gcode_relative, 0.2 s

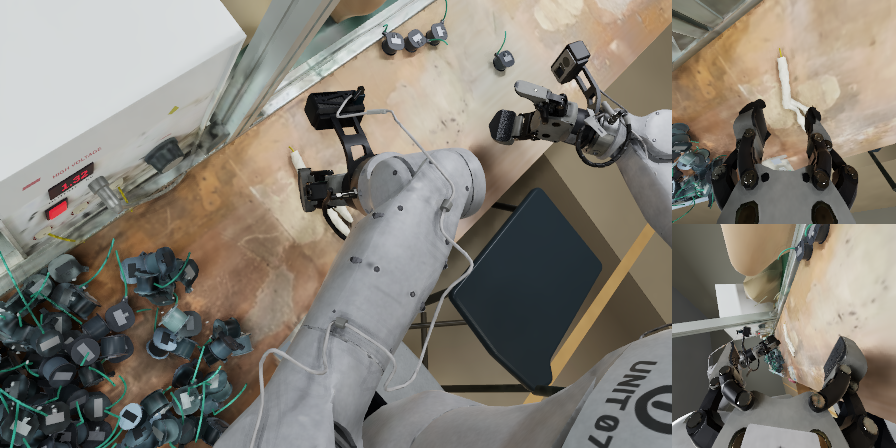R 256 -465 120, 80 46 -38, -30 -23 -93, 120. L 330 -156 65, 25 -12 -96, -45 -90 0, 51. Camera 358 199 764, -10 -43 -90, -61 -68 40

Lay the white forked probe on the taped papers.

T2 G91 G1 X2.0 Y-0.3 Z-3.4 A0.0 B0.0 C0.0 S49.4
